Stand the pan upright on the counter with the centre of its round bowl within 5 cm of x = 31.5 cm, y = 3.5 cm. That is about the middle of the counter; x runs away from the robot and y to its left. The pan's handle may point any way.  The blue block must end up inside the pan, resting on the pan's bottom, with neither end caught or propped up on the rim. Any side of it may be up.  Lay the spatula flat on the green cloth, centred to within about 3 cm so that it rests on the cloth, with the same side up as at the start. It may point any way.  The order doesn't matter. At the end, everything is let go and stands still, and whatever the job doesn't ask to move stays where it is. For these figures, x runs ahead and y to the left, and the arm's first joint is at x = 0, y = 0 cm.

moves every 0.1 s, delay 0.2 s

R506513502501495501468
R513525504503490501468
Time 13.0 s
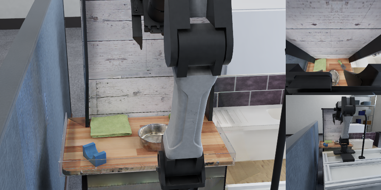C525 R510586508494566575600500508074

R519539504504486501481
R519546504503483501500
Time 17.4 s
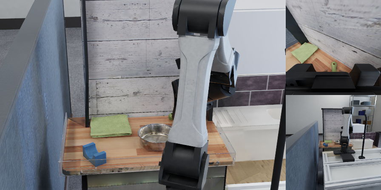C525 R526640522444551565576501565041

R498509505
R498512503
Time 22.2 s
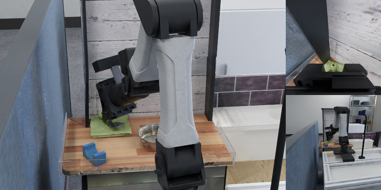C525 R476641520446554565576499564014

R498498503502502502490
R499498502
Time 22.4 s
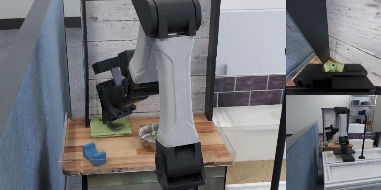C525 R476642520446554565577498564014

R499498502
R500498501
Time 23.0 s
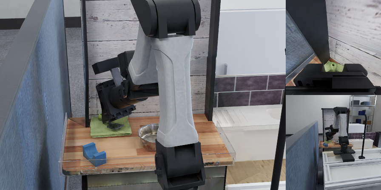C525 R476642520447553566577499563014

R499499501
hold
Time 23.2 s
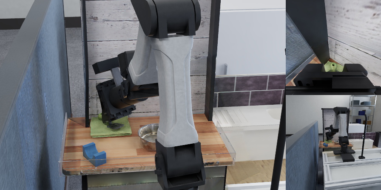C525 R476642520447552567578499563014

hold
hold
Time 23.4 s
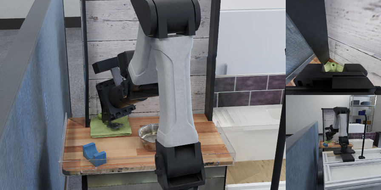C525 R476641521447552567578499563014

R500500500500500499540
R500500500500500499540
R500500500500500500539
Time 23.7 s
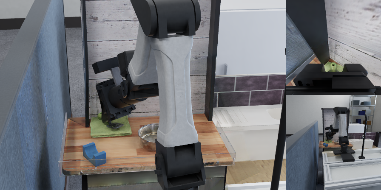C525 R476641521447552567578499563017

R500500500500500500517
hold
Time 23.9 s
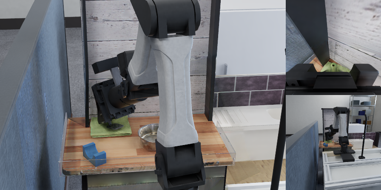C525 R476641521447552567578498563058

hold
hold
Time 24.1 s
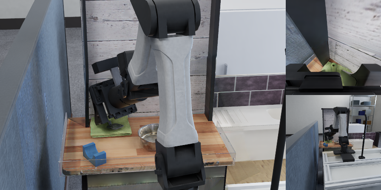C525 R476641521447552567578498563056

hold
hold
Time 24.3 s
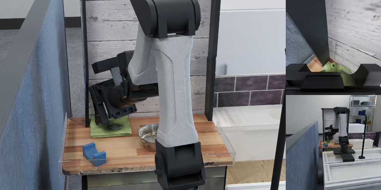C525 R476641520447552567578498563056

R501486498
R501472496499500499500
R501468482496501497500
R500466471494503495500
R498474469493503495500
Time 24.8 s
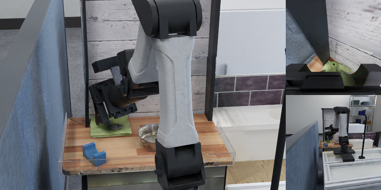C525 R476638518448554566578499563056

R501490460489505493500
R506503455486506492500
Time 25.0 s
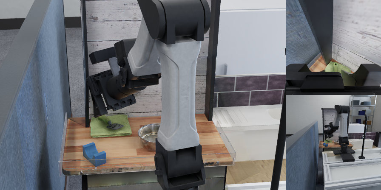C525 R474631514448554566578497563056

R509507451485507491500
R510509447485508490500
